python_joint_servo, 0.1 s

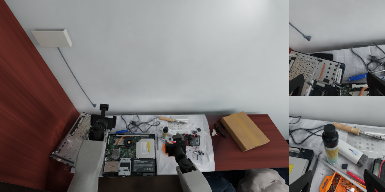R joints 15 -3 12 85 -1 -10 -3, 502 -116 142, 85 13 -51, 16 -99 1, 73. L joints -6 10 -1 -98 0 40 0, 593 286 280, 78 7 -62, -4 -99 -17, 89. Torso joints -30. Base. Camera 159 60 1010, 63 0 -78, 0 -100 0
right.servo_j([0.267, -0.052, 0.206, 1.484, -0.013, -0.176, -0.054])
right.gripper.move(0.073)
left.servo_j([-0.111, 0.168, -0.017, -1.707, -0.008, 0.696, 0.004])
left.gripper.move(0.089)
torso.move(-0.030)
base.move(0.000, 0.000, 0.000)

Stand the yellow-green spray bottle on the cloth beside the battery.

right.servo_j([0.260, -0.049, 0.206, 1.448, -0.012, -0.150, -0.052])
right.gripper.move(0.074)
